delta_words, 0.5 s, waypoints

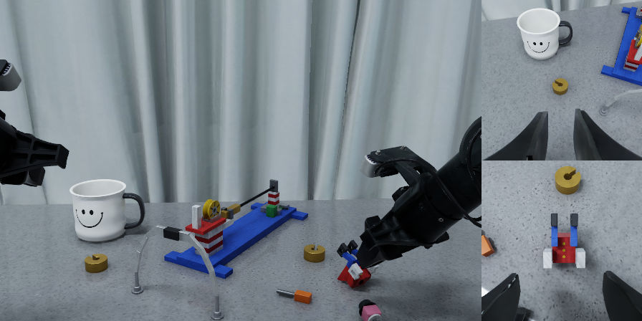R 189 296 625, -35 76 54, 84 0 54, 61. L -246 170 560, 13 57 81, 99 0 -16, 20. Camera 369, 0 27 96, 100 0 0

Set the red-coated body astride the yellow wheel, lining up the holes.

R left 14 down 40 away 29 tipnear 1 cw 1 open 1 L right 0 tipaway 0 open 1
